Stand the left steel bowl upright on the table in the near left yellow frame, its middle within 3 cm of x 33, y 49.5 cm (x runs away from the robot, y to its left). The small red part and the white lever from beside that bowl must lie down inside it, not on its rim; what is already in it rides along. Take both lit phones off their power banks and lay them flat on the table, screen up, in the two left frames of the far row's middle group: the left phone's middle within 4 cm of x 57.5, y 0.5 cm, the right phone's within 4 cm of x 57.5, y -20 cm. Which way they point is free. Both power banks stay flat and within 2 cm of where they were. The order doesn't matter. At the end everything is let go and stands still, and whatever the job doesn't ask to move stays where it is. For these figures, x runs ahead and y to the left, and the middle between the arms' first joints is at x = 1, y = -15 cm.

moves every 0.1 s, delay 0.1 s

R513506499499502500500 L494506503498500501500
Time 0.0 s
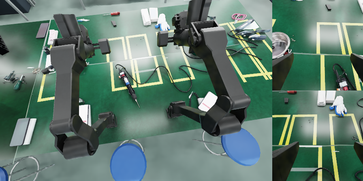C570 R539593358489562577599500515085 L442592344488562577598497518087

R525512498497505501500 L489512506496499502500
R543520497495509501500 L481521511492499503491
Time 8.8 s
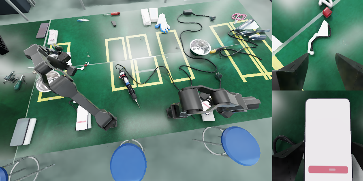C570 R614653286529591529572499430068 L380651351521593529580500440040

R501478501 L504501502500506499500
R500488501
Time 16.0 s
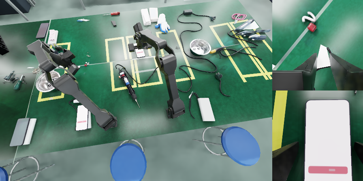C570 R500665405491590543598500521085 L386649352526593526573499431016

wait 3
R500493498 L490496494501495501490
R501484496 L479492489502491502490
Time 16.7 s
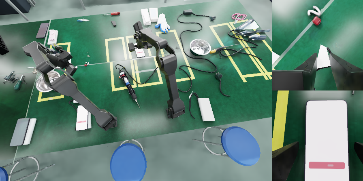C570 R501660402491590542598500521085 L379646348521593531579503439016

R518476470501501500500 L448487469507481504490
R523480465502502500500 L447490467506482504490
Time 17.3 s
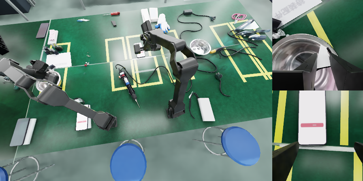C570 R514647382492589545598500519085 L348644328499589545595515473015

R524481462 L484534496501497501490
R525481462502501501500 L492535501
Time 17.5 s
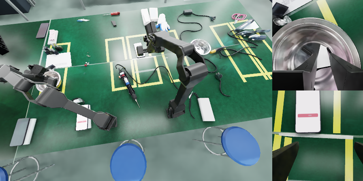C570 R519643374492589546598499518085 L344651327497589546596516475015

R522483466 L497527502
R519486470502501500500 L499519502
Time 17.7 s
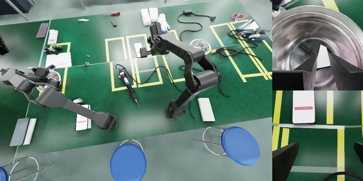C570 R525639367492588547599500517085 L344657327498589546596516475015

R513488477 L499509500500500500514
R510492483 L500504499500500500512
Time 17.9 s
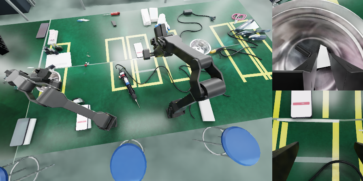C570 R527636362492587548599500517085 L344660327498589546596516475017

R505495492 L501502500500500500510
R502498498
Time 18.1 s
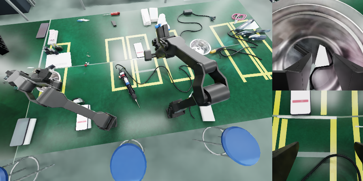C570 R529635361493587548599499516085 L344660327498589546596516475023

hold
hold
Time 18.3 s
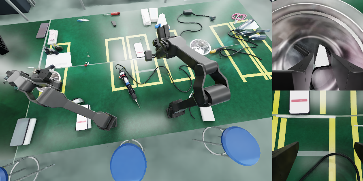C570 R529635361493587548599499516085 L344660327497589546596516475026

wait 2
L501485497500501500500
L504470495499502499500
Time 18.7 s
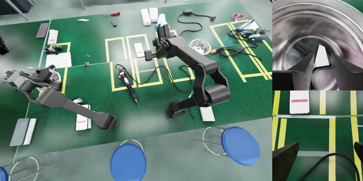C570 R529635361493587548599499516085 L344659327498589546596516475026

L513458501498505499500
L523455508497507499500
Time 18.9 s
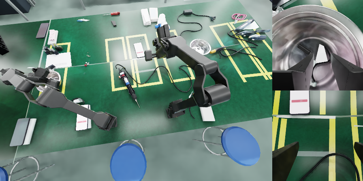C570 R529635361493587548599499516085 L346650326500589545595514473026

L540471526496511498500
L552487539495513496500
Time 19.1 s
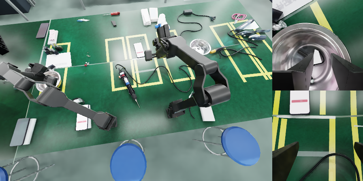C570 R529635361493587548599499516085 L352642330504590543593512466026

L558504544495515496500
L557510542495515496500
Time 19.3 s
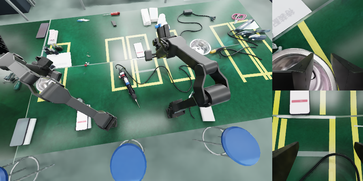C570 R529635361493587548599499516085 L365643340511592539589508455026

L556516538494515496500
L554518537495515496500
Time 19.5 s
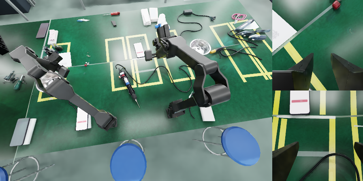C570 R529635361493587548599499516085 L376646348518593534584504446026

L542516528496511497500
L530512520497508498500
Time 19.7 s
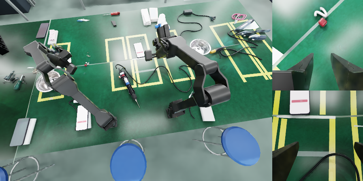C570 R529635361493587548599499516085 L386650355523593529578500438026

L514505510499504499500
L504501503
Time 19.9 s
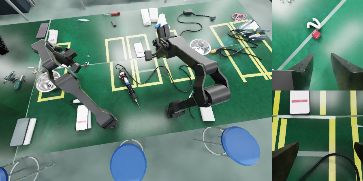C570 R529635361493587548599499516085 L388651357524593527577498436026

hold
hold
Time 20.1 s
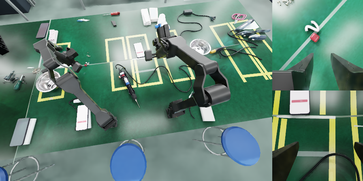C570 R529635361493587548599499516085 L388651357525593527577498436026

hold
hold
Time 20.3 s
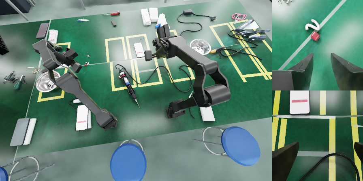C570 R529635361493587548599499516085 L388651357525593527577498436026

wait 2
L504507511
L509514521
L510518523
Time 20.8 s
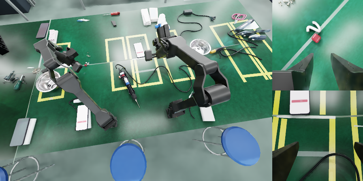C570 R529635361493587548599499516085 L390653361525593527576498435026

L509520519
L505518511
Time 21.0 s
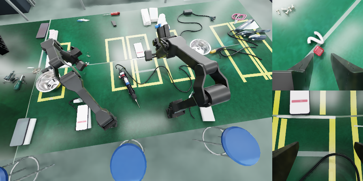C570 R529635361493587548599499516085 L392657365525593527576498435026

L504516506
L502509502500499500474
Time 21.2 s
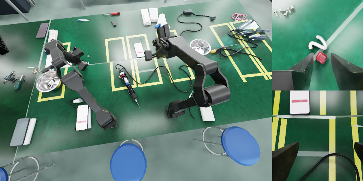C570 R529635361493587548599499516085 L393660366525593527576498435026

L500504501500499500474
L499501500500500500486
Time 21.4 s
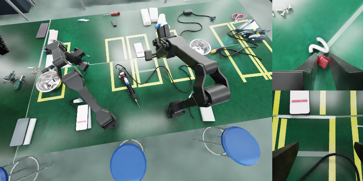C570 R529635361493587548599499516085 L393661366525593527577498436014

L500501500500500500487
L500500500500500500487
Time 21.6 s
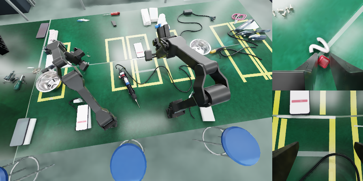C570 R529635361493587548599499516085 L393661366525593527577498436014

L500501500499500500487
L497487495
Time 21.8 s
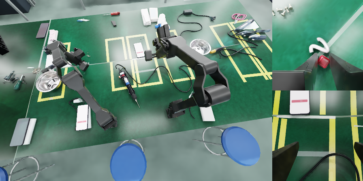C570 R529635361493587548599499516085 L393661367525593527577498436014

L495474489
L496467486
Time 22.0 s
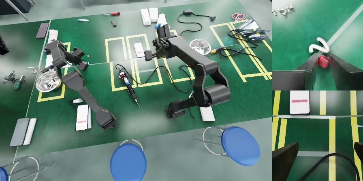C570 R529635361493587548599499516085 L392657365525593527577498436014

L499468484
L501483490
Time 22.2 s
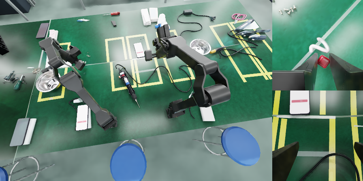C570 R529635361493587548599499516085 L392650362524593527577498436014

L501495497
hold
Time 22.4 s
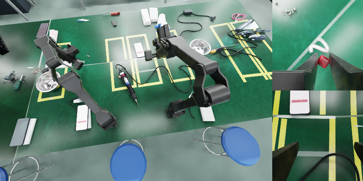C570 R529635361493587548599499516085 L392648361524593527577498436014

hold
hold
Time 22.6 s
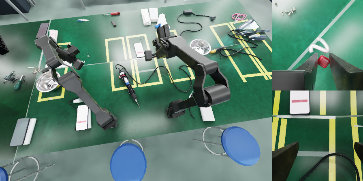C570 R529635361493587548599499516085 L392648361524593527577498436014

hold
L489498493500494500490
L478495487500488500490
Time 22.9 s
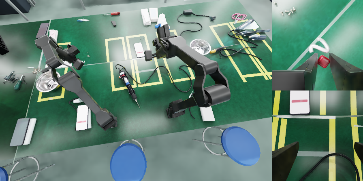C570 R529635361493587548599499516085 L391648360524593527578498437014

L463491476500478500490
L454489471500473500490
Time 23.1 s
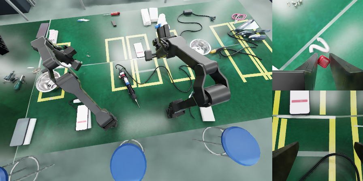C570 R529635361493587548599499516085 L384647356520593530586498448014

L449489466501470500490
L448490463501470500490
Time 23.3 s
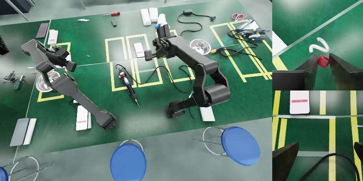C570 R529635361493587548599499516085 L374644349513593534595498468014

L450494459501471499490
L451497457500472499490
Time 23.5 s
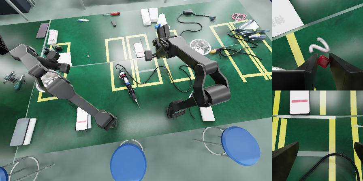C570 R529635361493587548599499516085 L364643341506593536599498488014

L453500454500474500490
L455501453500475500490
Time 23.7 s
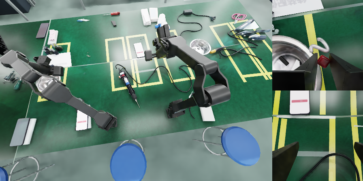C570 R529635361493587548599499516085 L357643334501593536600498502014

L464515466500481500490
L472526478500486500490
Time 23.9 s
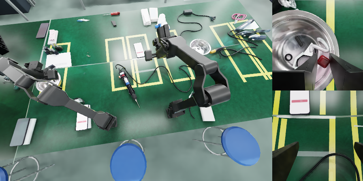C570 R529635361493587548599499516085 L346644323493593536598499521014

L485534492500494500490
L492534499
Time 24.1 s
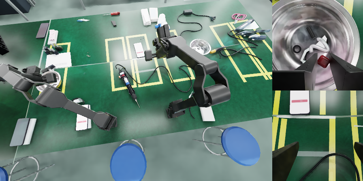C570 R529635361493587548599499516085 L343652321492593535596498527014

L496527501
L498520501
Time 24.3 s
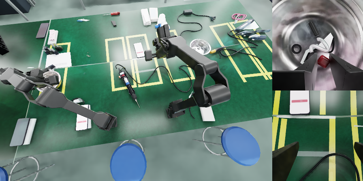C570 R529635361493587548599499516085 L342658322492593535596498526014

L499510501500500500514
L500505500500500500512
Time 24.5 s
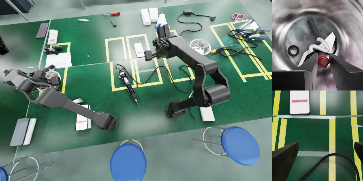C570 R529635361493587548599499516085 L342660322492593535596498526014

L500501499500500500511
hold
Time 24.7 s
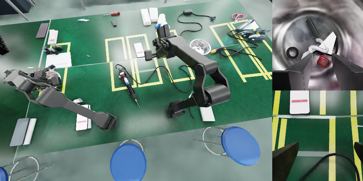C570 R529635361493587548599499516085 L342660322492593535596499526024

hold
hold
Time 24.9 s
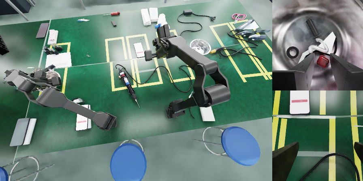C570 R529635361493587548599499516085 L342660322492593535596499526023

hold
L501486500
L502472499
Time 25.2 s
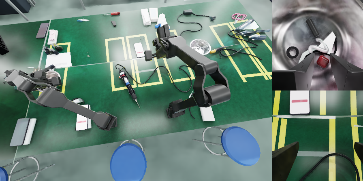C570 R529635361493587548599499516085 L342659322492593535596499526023

L508460493501501500500
L514454488501502501500
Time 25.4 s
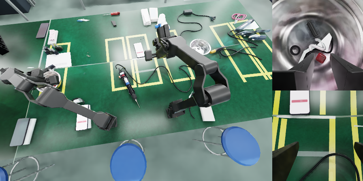C570 R529635361493587548599499516085 L343651321492593535597498526023

L528468471502503501500
L541485457502504500500
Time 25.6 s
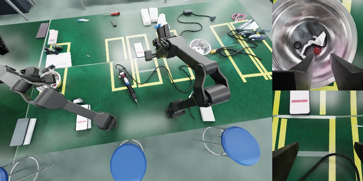C570 R529635361493587548599499516085 L348642317491592537597499524023

L547497451502503500510
L547499452502503500510
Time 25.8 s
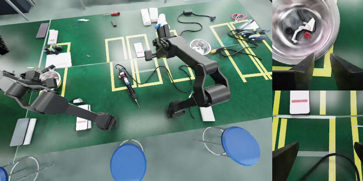C570 R529635361493587548599499516085 L358642306494592538598498522029

L548498453502503501516
L549500453501502500511
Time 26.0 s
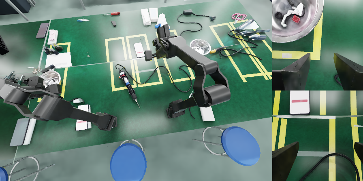C570 R529635361493587548599499516085 L367641297494591540598498520039

L549500453501502500519
L549501453501502500510
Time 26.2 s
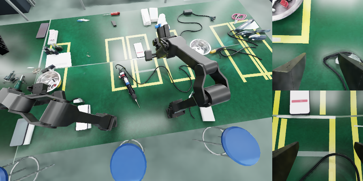C570 R529635361493587548599499516085 L377640288494591541598498519051

L548500452501502500518
L549500453501502500509
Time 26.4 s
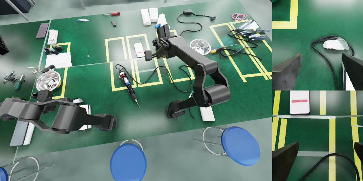C570 R529635361493587548599499516085 L387640278495591542598498517063

L547501455501502500517
L545501456501502500509
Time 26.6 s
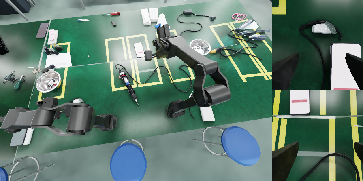C570 R529635361493587548599499516085 L397640269495590543599498516074

L535501466501502500512
L526500476
